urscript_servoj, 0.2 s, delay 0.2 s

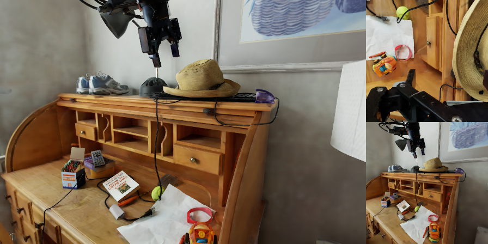R joints -27 10 -2 -79 17 108 53, 638 -278 542, 40 9 -91, 91 6 41, 89. Camera 234 -659 470, 77 61 -19, 62 -78 1
servoj([-0.4715, 0.1772, -0.0423, -1.3754, 0.2988, 1.8779, 0.9194])
rq_move(0)

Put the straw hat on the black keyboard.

servoj([-0.4723, 0.1846, -0.0425, -1.3661, 0.3017, 1.8768, 0.9203])
rq_move(1)
